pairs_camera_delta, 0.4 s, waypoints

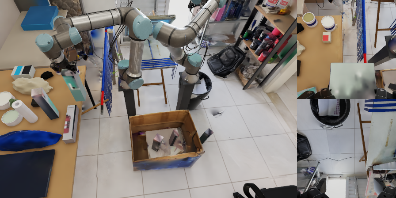R 395 -745 1442, -4 16 99, -100 8 -5, 88. L -496 -167 1072, -7 31 95, 100 -4 8, 63. Camera 1119, 0 -61 -79

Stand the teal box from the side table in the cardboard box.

L: position x=+7 y=+1 z=+0 rotation rx=+0.0 ry=-0.3 rz=-0.6 grip=-39
